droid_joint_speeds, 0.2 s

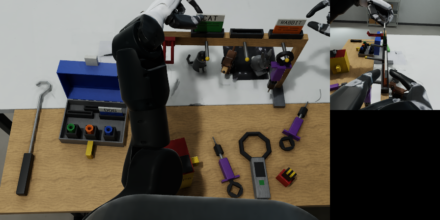R joints -66 -40 19 60 23 0 43, 630 -247 288, -3 96 -29, 100 4 4, 14, tips 8 109 156, 7 146 172, 0 109 113, -18 110 112, -34 114 112. L joints -78 -16 39 21 93 18 -61, 620 -18 297, 21 -85 -48, 98 21 7, 3, tips 15 102 165, 16 132 170, 13 100 115, 31 105 113, 47 106 109. Camera 103 25 872, 45 3 -89, 7 -100 0

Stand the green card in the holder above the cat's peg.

[0.00, 0.00, 0.00, 0.00, 0.00, 0.00, 0.00, 0.80, 0.000, 0.000, 0.000, 0.000, 0.000, 0.000, 0.000, 0.000, 0.000, 0.000, 0.000, 0.000, 0.000, 0.000, 0.000, 0.05, -0.02, 0.01, -0.03, 0.00, -0.04, 0.02, 1.00, 0.000, 0.000, 0.000, 0.000, 0.000, 0.000, 0.000, 0.000, 0.000, 0.000, 0.000, 0.000, 0.000, 0.000, 0.000]
